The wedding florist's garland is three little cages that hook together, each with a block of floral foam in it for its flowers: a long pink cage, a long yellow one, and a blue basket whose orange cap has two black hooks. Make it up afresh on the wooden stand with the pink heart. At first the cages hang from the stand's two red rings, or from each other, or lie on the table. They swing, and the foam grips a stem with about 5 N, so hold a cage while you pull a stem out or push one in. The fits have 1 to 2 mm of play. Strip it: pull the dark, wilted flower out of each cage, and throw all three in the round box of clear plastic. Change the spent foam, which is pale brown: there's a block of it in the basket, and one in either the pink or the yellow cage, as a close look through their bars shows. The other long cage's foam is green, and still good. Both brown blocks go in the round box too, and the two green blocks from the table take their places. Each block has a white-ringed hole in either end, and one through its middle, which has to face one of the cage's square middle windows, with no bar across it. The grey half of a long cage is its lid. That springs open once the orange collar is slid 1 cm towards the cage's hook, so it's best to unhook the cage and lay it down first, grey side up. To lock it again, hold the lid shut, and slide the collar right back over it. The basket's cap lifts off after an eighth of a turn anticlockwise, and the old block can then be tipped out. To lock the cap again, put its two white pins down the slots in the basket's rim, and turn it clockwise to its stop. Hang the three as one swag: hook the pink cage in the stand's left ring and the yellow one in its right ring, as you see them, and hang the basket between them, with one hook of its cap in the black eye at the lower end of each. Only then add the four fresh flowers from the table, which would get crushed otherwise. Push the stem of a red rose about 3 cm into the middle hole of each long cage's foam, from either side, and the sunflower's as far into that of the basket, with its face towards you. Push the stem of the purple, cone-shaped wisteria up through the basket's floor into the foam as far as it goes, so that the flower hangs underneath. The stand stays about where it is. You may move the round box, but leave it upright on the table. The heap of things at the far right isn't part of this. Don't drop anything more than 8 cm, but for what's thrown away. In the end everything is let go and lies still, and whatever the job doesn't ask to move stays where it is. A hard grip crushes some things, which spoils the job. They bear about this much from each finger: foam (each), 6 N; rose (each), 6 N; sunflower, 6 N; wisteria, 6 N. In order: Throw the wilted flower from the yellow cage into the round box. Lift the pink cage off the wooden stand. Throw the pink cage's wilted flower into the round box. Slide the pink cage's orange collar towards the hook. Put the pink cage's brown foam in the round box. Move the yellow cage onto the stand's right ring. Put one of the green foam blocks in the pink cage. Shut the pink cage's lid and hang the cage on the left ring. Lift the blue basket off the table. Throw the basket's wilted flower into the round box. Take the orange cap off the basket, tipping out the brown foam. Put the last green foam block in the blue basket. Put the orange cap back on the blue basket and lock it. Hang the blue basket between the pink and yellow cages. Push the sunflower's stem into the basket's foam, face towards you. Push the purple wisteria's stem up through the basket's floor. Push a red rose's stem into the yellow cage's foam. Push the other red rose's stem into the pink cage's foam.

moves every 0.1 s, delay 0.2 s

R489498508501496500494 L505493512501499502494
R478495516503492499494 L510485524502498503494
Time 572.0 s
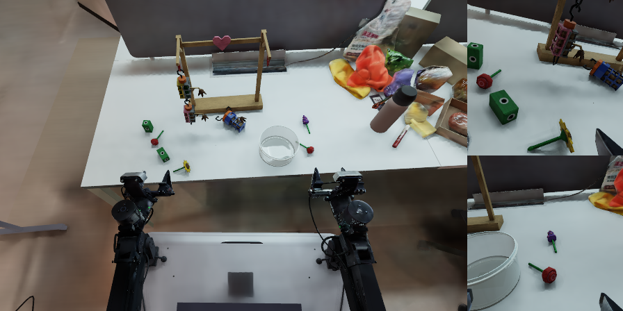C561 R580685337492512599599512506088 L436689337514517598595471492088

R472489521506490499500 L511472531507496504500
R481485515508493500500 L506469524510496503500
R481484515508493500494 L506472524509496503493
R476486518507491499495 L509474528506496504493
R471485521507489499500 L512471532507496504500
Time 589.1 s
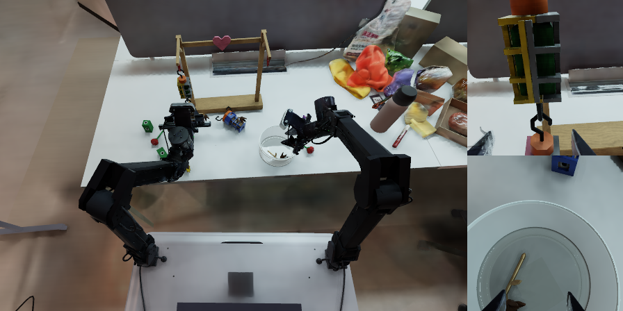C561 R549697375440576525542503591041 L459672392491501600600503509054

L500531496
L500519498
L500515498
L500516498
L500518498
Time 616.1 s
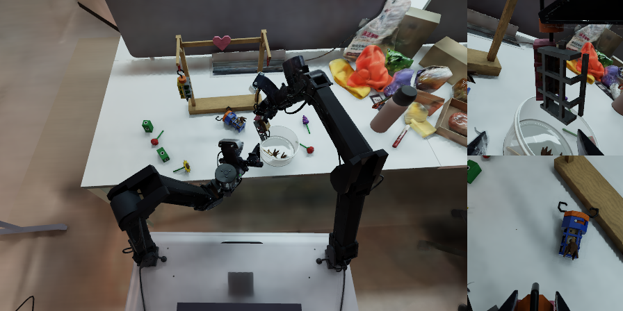C561 R521667384437574524545510589025 L516682360545508589579450465062

hold
R506502500498507499490
R512504501496515499490
R516504501495521498490
R517501501496522499490
R517501501496522499490
R516503501495522499490
R516503501495523499490
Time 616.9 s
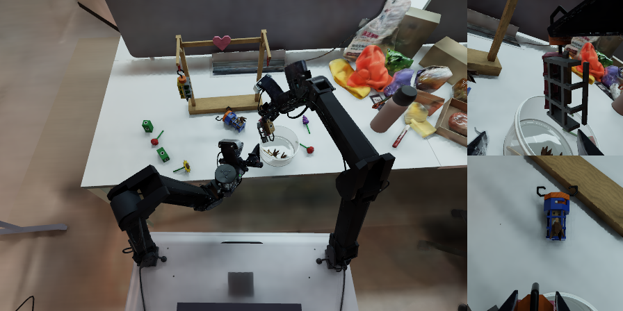C561 R527670385447578533565513575025 L516682360545508589579450465062

R516503500495523499490
R517502500495523499490 L509496490501498507496
R517503500495523499490 L517491481503495514500
R518504499495523499490 L523489481505493518493
R518504498495522499490 L522489488506492520494
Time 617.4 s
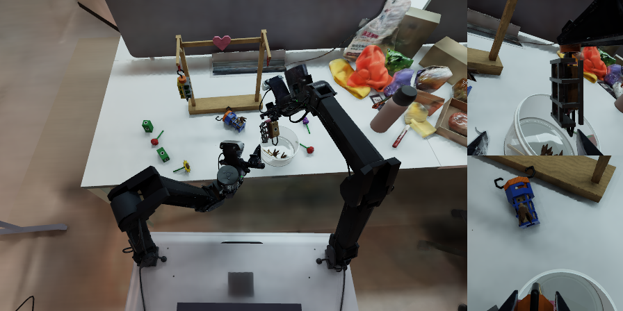C561 R533672385461582542585515550025 L517682359543509590581452466061

R518504497494522499490 L523493498505491521492
R518505497494523498490 L525496504505492522495
R518504497494522498490 L525496512505492521493
R516505498495520498490 L523497516505493519494
R513505497496515499490 L517498514503495515500
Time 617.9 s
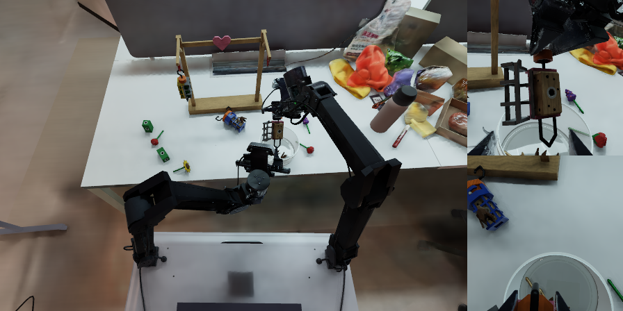C561 R541674385480587546598515514025 L532675355530511595594481473049

R510504497497512499490 L513499513502496512500
R508503498497510499490 L511498513502497510500
R508503499497508498490 L509499513502497508500
R507503498498507498490 L506500511501497507500
R506502498498506498490 L505499509501498506500
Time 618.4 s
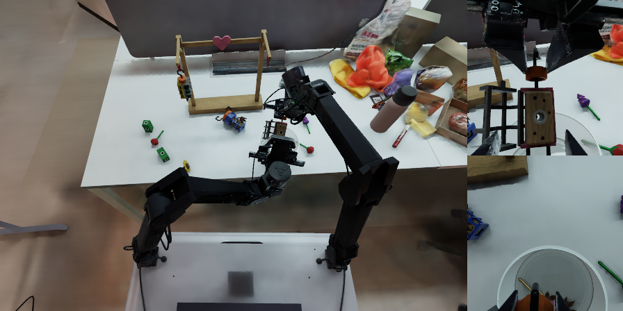C561 R545675385490589545599514494025 L540674361521512597598500479045

R506501498499505499490 L504499508501498505500
R505502498499504499490 L504499507501499504500
R506502498498504498490 L504500507501499504500
R506502498498505498490 L505499507501499504500
R506502498499504498490 L504499506500498504500
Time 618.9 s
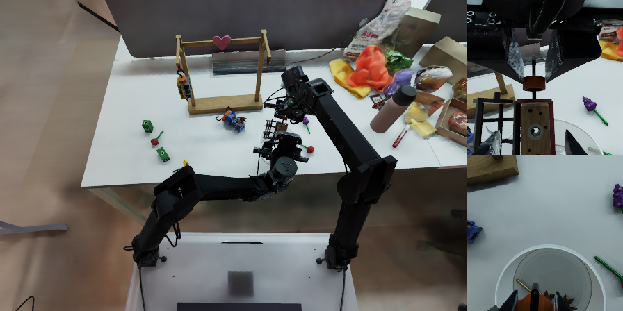C561 R547676385493590544598514487025 L543674365518511598598507481045

R505501498499503499490 L501499503500499503500
R504501498 L499500502
R503501498
R503501498
R503501498
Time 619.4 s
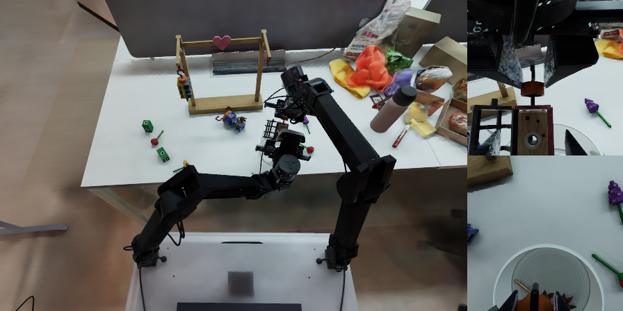C561 R547676385495590543598513484025 L544674366517511598598510482045

R502500499
hold
hold
hold
hold
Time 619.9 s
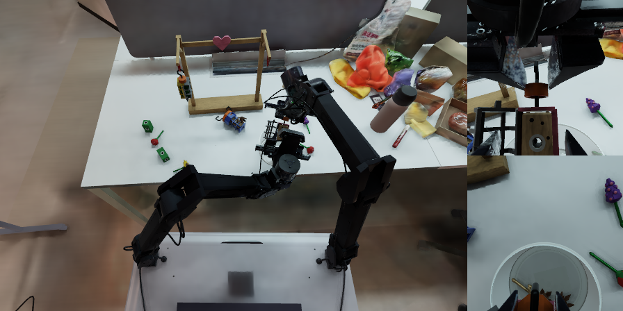C561 R548677384496590542598512483025 L544674366517511598598511482045

L500510508500500501500
L500521516499499502500
L501522516499500502495
L501515514500500500495
L502504507501500498495
L503499501501501498495
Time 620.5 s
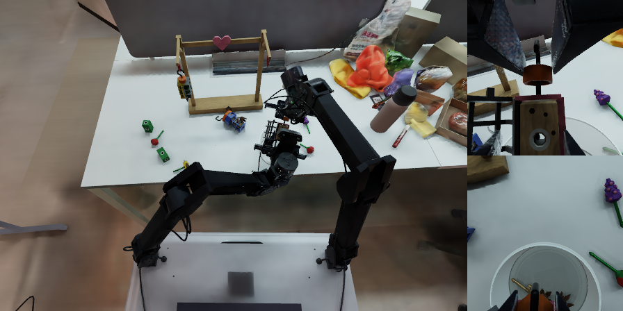C561 R548677384496590542598512483025 L543681371515513598598514483043

L502498500501501499495
L502498500500501499495
L501499500500500499495
L501499500500500500495
L501499500500500500495
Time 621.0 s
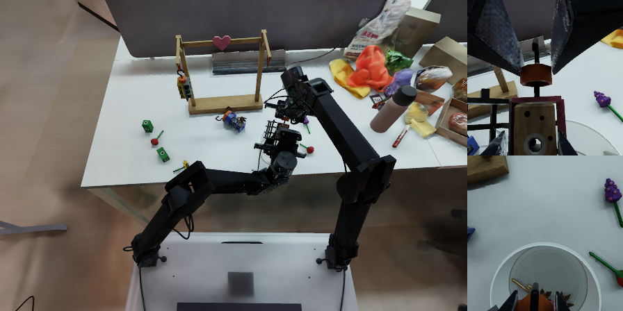C561 R548676384496590542598512483025 L544682373515513598598513483034

L500500500500500500495
L500500500500500500495
hold
hold
hold
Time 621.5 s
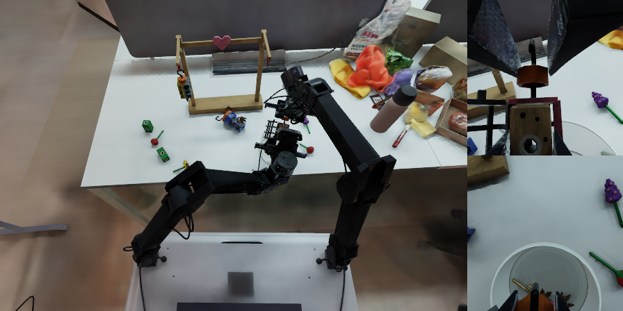C561 R548676384496590543598512483025 L544682373516513598598513482028

L499500500500500500509
hold
L499498497
L499495495
L499490490
L498485486
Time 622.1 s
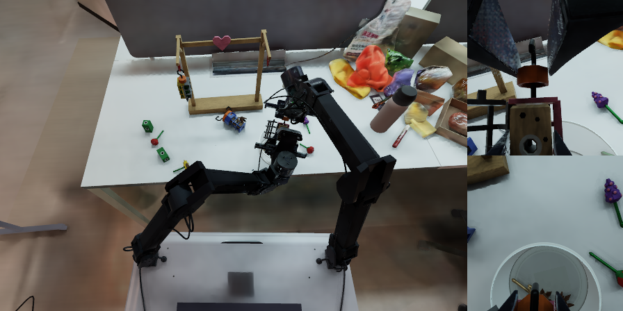C561 R548676384496591542598512483025 L544682372516513598598513482028

L499480481
L499478479
L499485486
L499493494
L498498499
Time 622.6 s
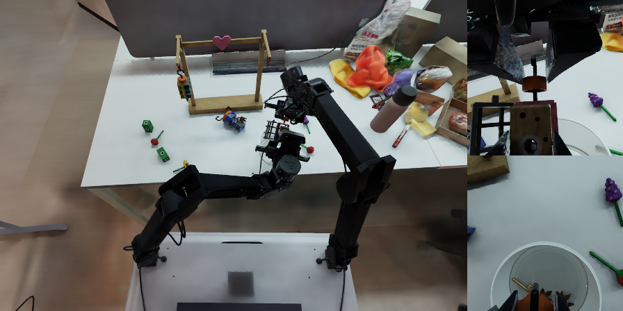C561 R548676384496590542598512483025 L544675366516512598597514482028

L498498500
L499497500
L499497500
L500497500
L500498500
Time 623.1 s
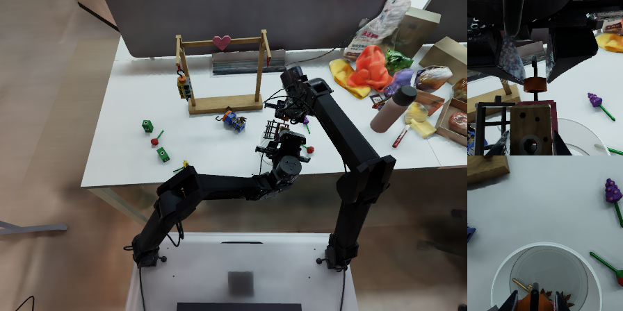C561 R548676384496590543598512483025 L544674365516513598597515482028

hold
hold
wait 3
R514496503500506499490
R528491507500513498490
R527493506500512497490
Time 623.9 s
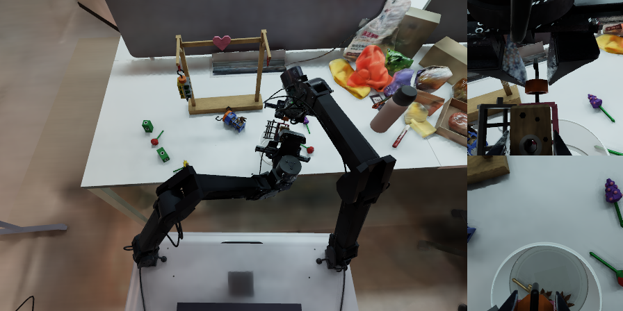C561 R548676385496590543598512482025 L544674365516512598597514482028

R528494503499512496490
R530492503499514497490
R527492503500512498490
R528488501499507497490
R528483500498502498490
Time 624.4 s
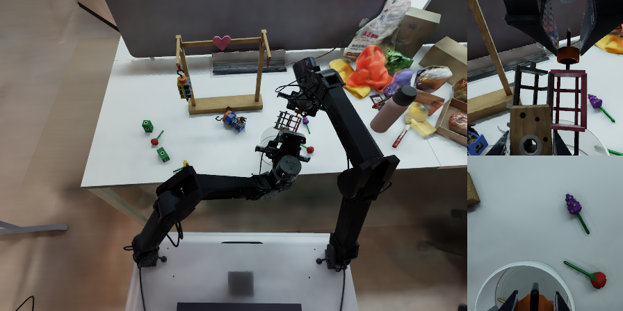C561 R561671388508589545593510464025 L544674365516512598597514482028

R522485498
R510486494497493500490
R498485490496485501490
R491483487497480503490
R490484486497479503490
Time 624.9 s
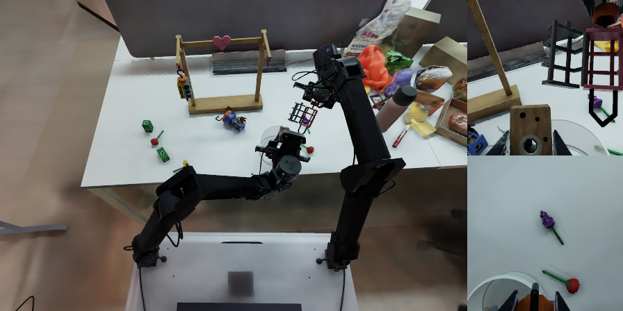C561 R571662389509589545592510463025 L544674365516512598597514482028

R493491489497487502490 L501511506
R495497494498494501490 L502519511
R498503497498498500490 L503523513
R499503498 L502516508
R499503498 L502510507
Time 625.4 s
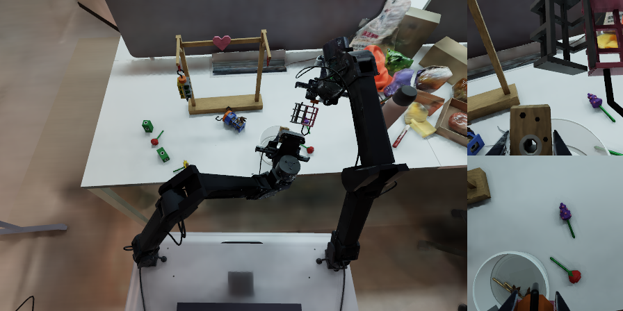C561 R568656386497590544597513482025 L544676366516512598598513482028

R499503499 L504509505
L503512506
L502511506
L502508505
L502508505
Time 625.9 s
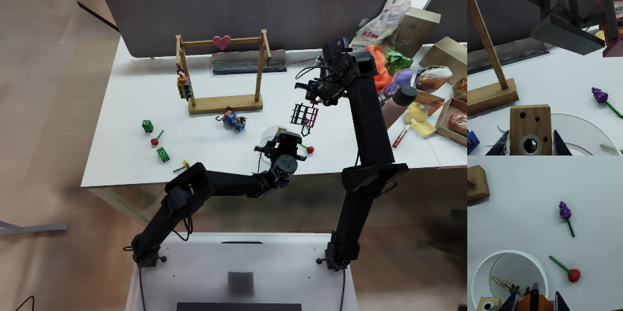C561 R568656385497590543598512482025 L544682370515513598598514483028

L502508505
L503508504
L502506503
L502504501
L502502501
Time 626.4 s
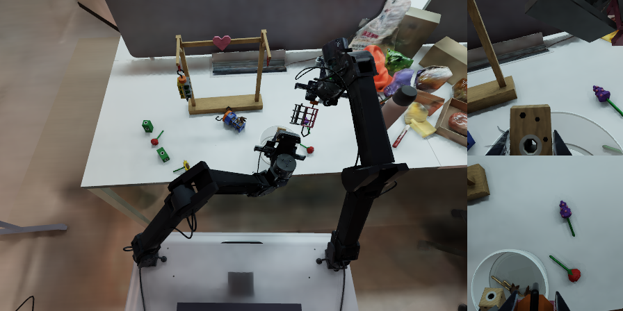C561 R568657385496590543598512482025 L544686373515513598598513483028

L502502501
L501502500
hold
hold
hold
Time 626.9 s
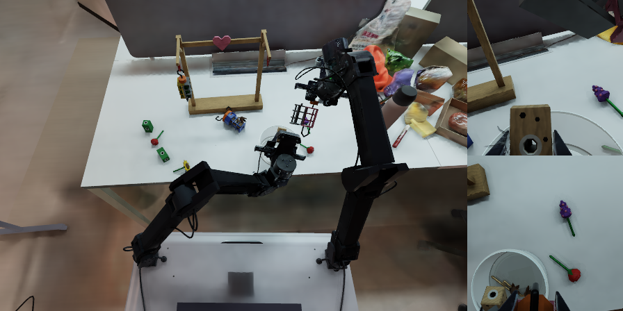C561 R568657385496590543598512482025 L544686373516513598598513483028

hold
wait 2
L500501500500500500526
L500501500500500500526
L500501500500500500515
hold
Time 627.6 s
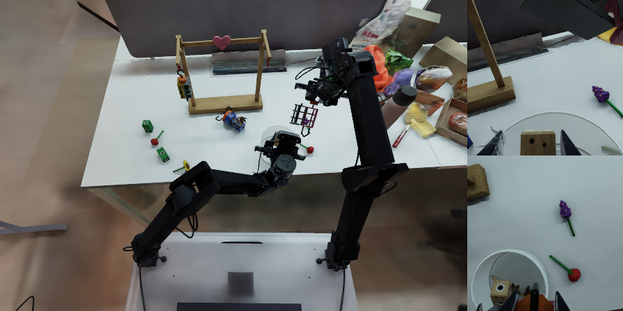C561 R568657385496590543598512482025 L544686373516512598598513483038

hold
hold
hold
hold
hold
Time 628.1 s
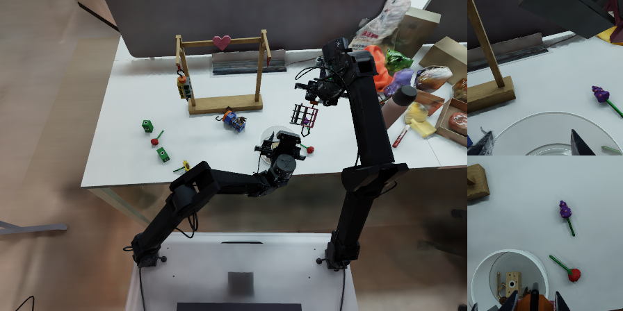C561 R568657385496590543598512482025 L544686373516512598598513483053

L486496504501498499500
L472493508501497499500
L465487511502496498500
L463480513503496496500
L463482511503497496500
L465484509502498497500
L465484509502497497500
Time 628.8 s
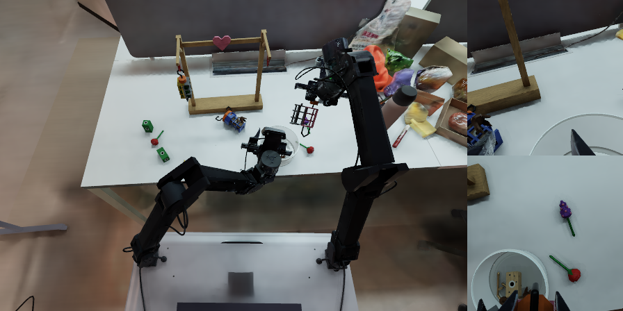C561 R568657385496590543598512482025 L530685377511511599599512488053

L465484510503497497500
L465485510503497497500
L465485510502498497505
L465485509502498497505
L466485509503497497500
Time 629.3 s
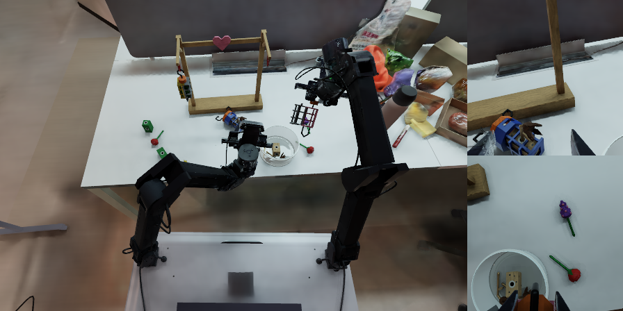C561 R568657385496590543598512482025 L513680381506508599599510493054

L466486509503497497500
L465486510502498497500
L465485510502498497500
L465486509502498497500
L465487509502497498500
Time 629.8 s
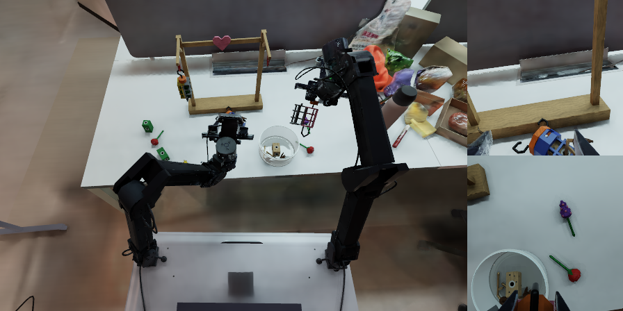C561 R568657385496590543598512482025 L495675385501505600600507499057

L466486509503498498500
L466486509503498497500
L465486509503498497500
L468487508502498498500
L480491505
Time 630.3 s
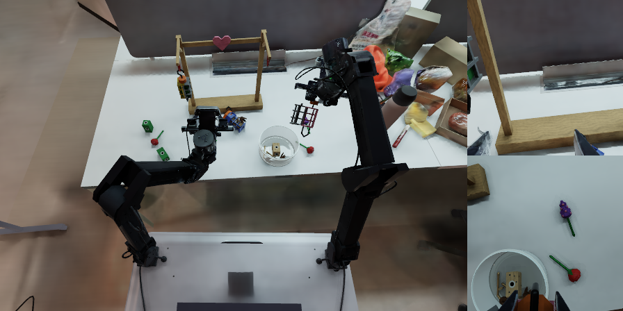C561 R568657385496590543598512482025 L479670389496503600600504504057

L484493504501499498500
L485495504
L484494504501499498500
L486494503
L490496502
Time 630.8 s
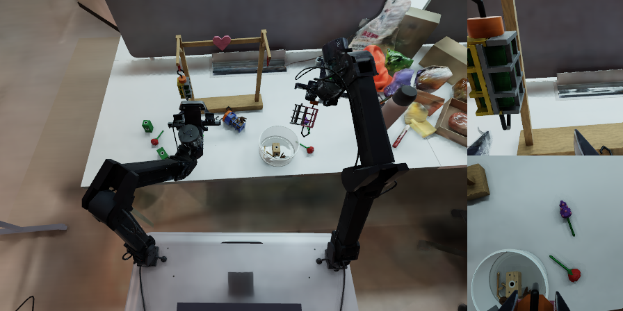C561 R568657385496590543598512482025 L467666392493501600600502507057

L493496502
L493496502501500499500
L493496502
L493496501
L493495501
